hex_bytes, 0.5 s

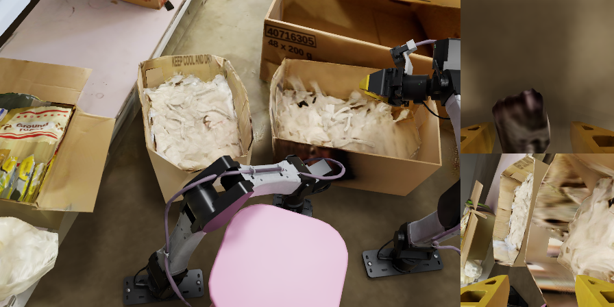R 325 817 677, -84 42 34, 52 80 31, 43. L 166 1131 471, 6 100 -6, 98 -7 -18, 49. Camera 1145, 0 86 52, 100 0 0

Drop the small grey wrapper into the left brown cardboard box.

80080080080080080088E7F480A8027FD81B80DD5F
